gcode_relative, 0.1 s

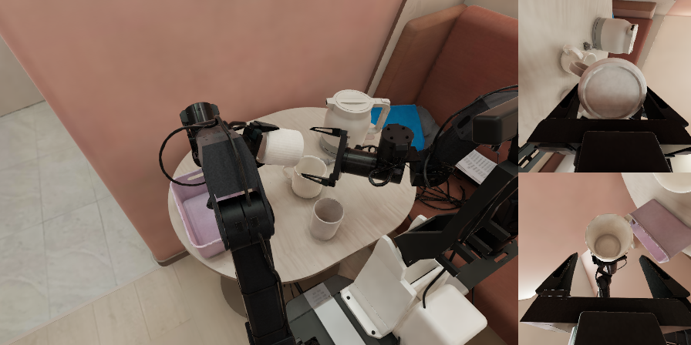R 314 50 207, 78 61 -14, -48 44 -76, 100. L 383 129 211, 14 -90 -42, 16 -40 90, 89. Camera -39 373 682, 58 -29 -76, -46 -89 -1

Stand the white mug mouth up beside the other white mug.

T1 G91 G1 X8.2 Y7.5 Z-2.0 A0.0 B0.4 C0.2 S101.0
T2 G91 G1 X0.0 Y0.0 Z0.0 A0.0 B0.0 C0.0 S47.8
